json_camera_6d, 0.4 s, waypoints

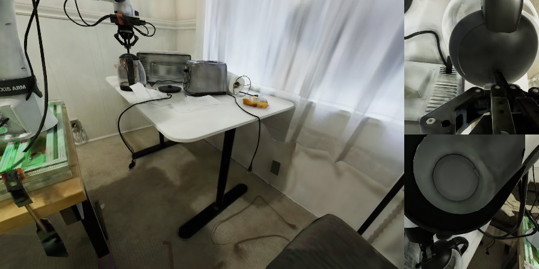R -431 -487 953, -14 78 61, -94 10 -34, 1. Camera 273, 5 -87 -49
{"arm": {"position": [-0.431, -0.487, 0.953], "rotation": [0.324, 0.623, -0.712, -0.935, 0.098, -0.340], "gripper": 0.001}}

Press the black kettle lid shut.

{"arm": {"position": [-0.430, -0.485, 0.954], "rotation": [0.338, 0.617, -0.711, -0.934, 0.126, -0.335], "gripper": 0.000}}
